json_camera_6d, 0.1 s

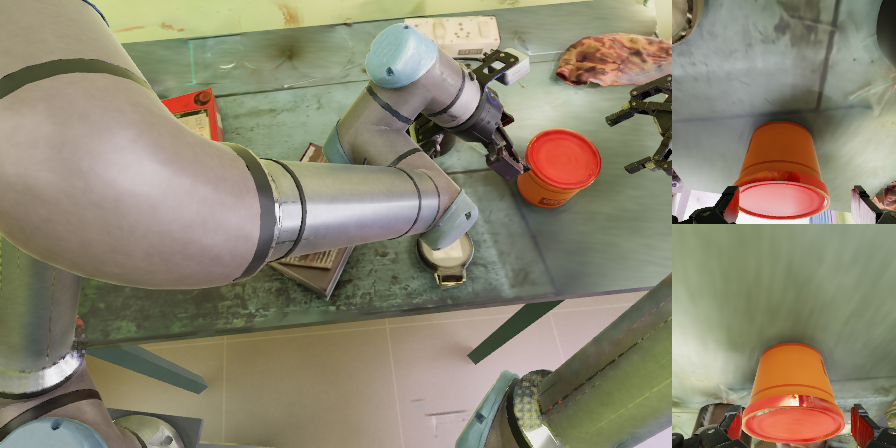R 450 -125 760, -68 36 64, 7 90 -43, 87. L 290 -125 758, 72 24 65, -10 -89 44, 88. Camera 760, -4 -43 -90
{"right": {"position": [0.450, -0.125, 0.760], "rotation": [0.734, 0.250, 0.632, 0.066, 0.899, -0.433], "gripper": 0.087}, "left": {"position": [0.290, -0.125, 0.758], "rotation": [-0.684, 0.385, 0.619, -0.101, -0.891, 0.443], "gripper": 0.088}}

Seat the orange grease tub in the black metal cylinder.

{"right": {"position": [0.450, -0.125, 0.760], "rotation": [0.734, 0.250, 0.632, 0.065, 0.899, -0.432], "gripper": 0.087}, "left": {"position": [0.301, -0.113, 0.765], "rotation": [-0.679, 0.362, 0.638, -0.068, -0.897, 0.437], "gripper": 0.088}}
